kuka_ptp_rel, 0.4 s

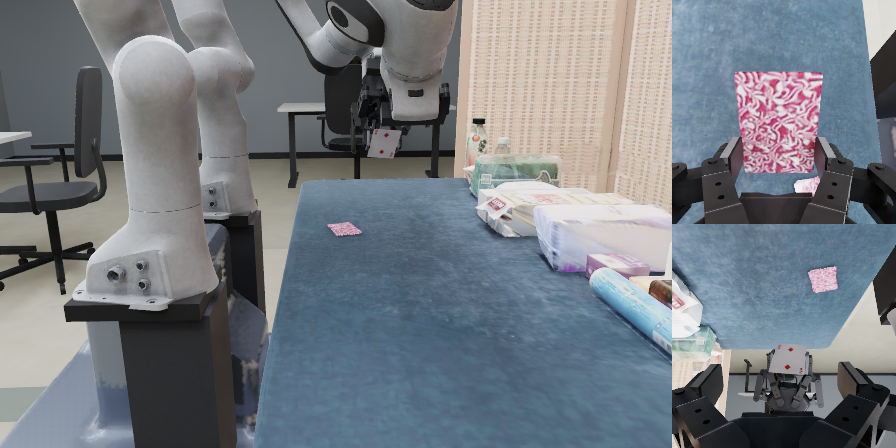R joints 20 -19 -30 -153 52 115 5, 380 -138 271, 2 83 -56, -100 1 -2, 85. L joints -14 -15 3 -156 -51 133 67, 369 80 204, -3 -59 -81, -99 -8 9, 53. Camera 265 -1096 366, 0 96 -28, 100 -1 -1

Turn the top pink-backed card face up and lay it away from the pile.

R: PTP_REL {A1 3.66, A2 12.62, A3 -4.81, A4 2.76, A5 15.03, A6 -12.55, A7 -13.00}
L: PTP_REL {A1 -1.64, A2 6.78, A3 5.05, A4 3.55, A5 -16.74, A6 -9.36, A7 17.84}
L: GRIP(12.8)
